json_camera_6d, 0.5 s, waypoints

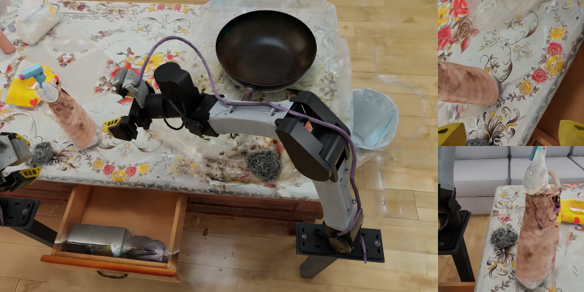R -244 -89 775, -97 1 24, 12 -85 51, 94. L -412 25 720, 52 -18 83, 45 89 -9, 56. Camera 1309, -5 -50 -87
{"right": {"position": [-0.244, -0.089, 0.775], "rotation": [-0.206, -0.527, -0.824, 0.117, -0.850, 0.514], "gripper": 0.094}, "left": {"position": [-0.412, 0.025, 0.720], "rotation": [0.722, -0.424, -0.547, 0.452, 0.887, -0.090], "gripper": 0.056}}

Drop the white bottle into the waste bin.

{"right": {"position": [-0.245, -0.088, 0.777], "rotation": [-0.204, -0.528, -0.824, 0.111, -0.849, 0.517], "gripper": 0.094}, "left": {"position": [-0.453, -0.055, 0.686], "rotation": [0.602, -0.585, -0.544, 0.481, 0.809, -0.338], "gripper": 0.057}}
